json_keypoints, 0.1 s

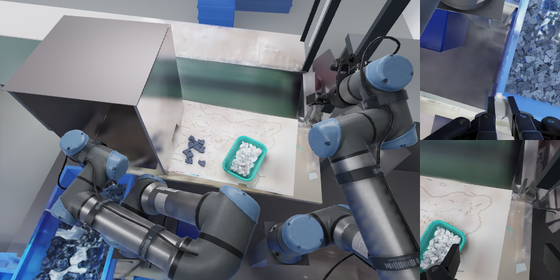R 375 -371 433, 48 -2 -88, -1 -100 1, 88. L 186 396 161, 0 0 -100, -19 98 0, 15. Camera -147 -7 1035, 52 2 -85, 3 -100 0
{"right": {"points": [317.8, -369.1, 537.9, 375.6, -317.2, 431.8, 374.9, -424.7, 433.3]}, "left": {"points": [186.4, 396.6, 281.3, 182.9, 413.6, 161.3, 189.5, 379.0, 161.3]}}

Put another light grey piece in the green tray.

{"right": {"points": [317.8, -369.1, 537.9, 375.6, -317.2, 431.8, 374.9, -424.8, 433.3]}, "left": {"points": [189.5, 390.3, 281.3, 187.6, 400.0, 161.3, 190.9, 380.3, 161.3]}}
